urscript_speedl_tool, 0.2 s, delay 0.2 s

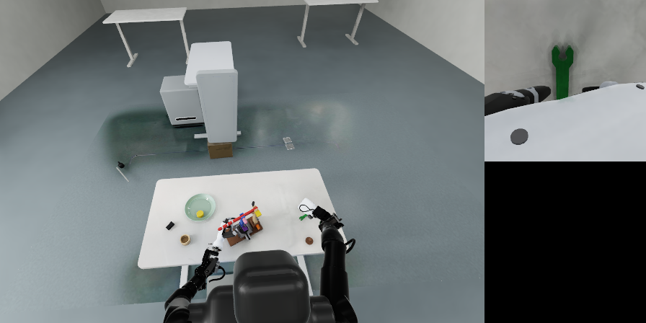R 364 1207 592, 0 100 1, -56 0 83, 32, tips -27 115 186, -32 171 207, -38 125 157, -59 130 148, -79 136 140. L -53 1101 489, 89 -29 36, -36 7 93, 41, tips 10 111 197, 11 185 203, 23 127 151, 45 133 146, 66 138 140. Camera 1238, -2 76 65, 100 2 0

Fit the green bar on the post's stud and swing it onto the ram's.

speedl(in_tool([0.001, 0.001, 0.027, 0.04, 0.00, -0.01]), a=5) # right
rq_move(194) # right
set_thumb([0.000, 0.000, 0.000]) # right
set_index([0.000, 0.000, 0.000]) # right
set_middle([0.000, 0.000, 0.000]) # right
set_ring([0.000, 0.000, 0.000]) # right
set_little([0.000, 0.000, 0.000]) # right
speedl(in_tool([0.000, 0.000, 0.000, 0.00, 0.00, 0.00]), a=5) # left
rq_move(131) # left
set_thumb([0.000, 0.000, 0.000]) # left
set_index([0.000, 0.000, 0.000]) # left
set_middle([0.000, 0.000, 0.000]) # left
set_ring([0.000, 0.000, 0.000]) # left
set_little([0.000, 0.000, 0.000]) # left
